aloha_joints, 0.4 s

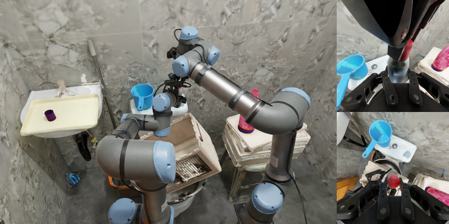R joints -48 -102 -65 -92 89 15, 554 5 1034, 15 10 -98, 44 -90 -3, 36. L joints -101 -89 -121 -3 78 7, 558 7 950, 77 -36 -53, -43 -90 0, 51. Camera -443 165 1761, 73 -8 -67, -11 -99 0
[-1.755, -1.548, -2.108, -0.053, 1.356, 0.123, 0.59, -0.837, -1.788, -1.131, -1.606, 1.548, 0.266, 0.41]

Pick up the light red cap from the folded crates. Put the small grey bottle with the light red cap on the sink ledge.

[-1.755, -1.548, -2.108, -0.054, 1.355, 0.123, 0.13, -0.823, -1.790, -1.123, -1.620, 1.515, 0.427, 0.00]
